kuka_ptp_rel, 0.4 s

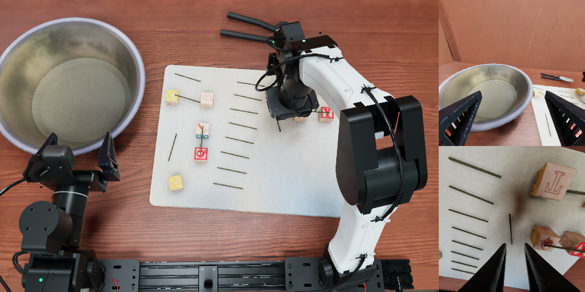R joints 14 115 81 -57 -1 2, 350 -168 49, -4 1 -100, 18 -98 -1, 27. L joints -2 1 1 -4 0 -4, 243 241 189, 100 -4 -9, -3 -100 8, 100. Camera 16 -7 856, 31 -1 -95, -1 -100 1

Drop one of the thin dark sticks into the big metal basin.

R: PTP_REL {A1 0.00, A2 -0.03, A3 0.06, A4 -0.03, A5 -0.01, A6 0.03}
R: GRIP(27.0)
